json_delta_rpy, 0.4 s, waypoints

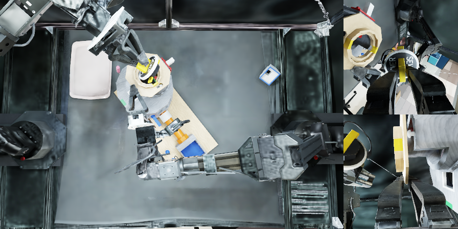R 136 95 246, 99 13 -1, -1 1 -100, 4. L 174 63 349, -41 -74 -53, 2 -59 81, 10. Camera 7 6 846, 10 -2 -99, 0 -100 2

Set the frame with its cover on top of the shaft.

{"right": {"position": {"x": 0.0, "y": -0.6, "z": -5.6}, "rotation": {"roll": -0.2, "pitch": 0.0, "yaw": 0.0}, "grip": 0.00}, "left": {"position": {"x": -0.1, "y": 0.0, "z": -0.1}, "grip": 0.00}}
